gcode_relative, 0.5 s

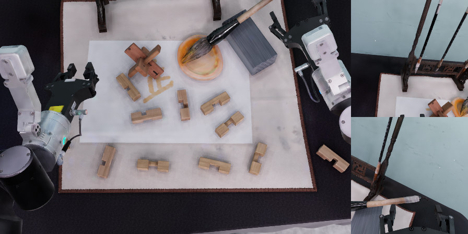R 588 -228 131, 95 30 -6, 30 -88 36, 70. L 479 179 126, 87 -17 -46, -7 -97 22, 28. Camera 143 -5 860, 31 1 -95, -3 -100 -2

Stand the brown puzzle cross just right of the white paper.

T2 G91 G1 X-14.8 Y-59.5 Z-5.5 A-19.1 B22.0 C6.9 S27.8
